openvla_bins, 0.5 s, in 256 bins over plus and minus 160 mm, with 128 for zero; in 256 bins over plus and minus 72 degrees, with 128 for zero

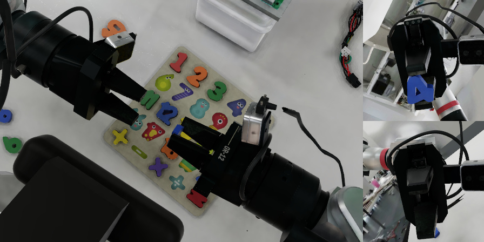R 3 22 642, -86 -51 10, 40 -53 75, 31. L -72 -22 645, 85 52 -10, 27 -59 -76, 42. Camera 826, 0 -18 -98

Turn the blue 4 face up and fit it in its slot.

129 127 128 128 128 129 60 139 134 128 128 128 128 123
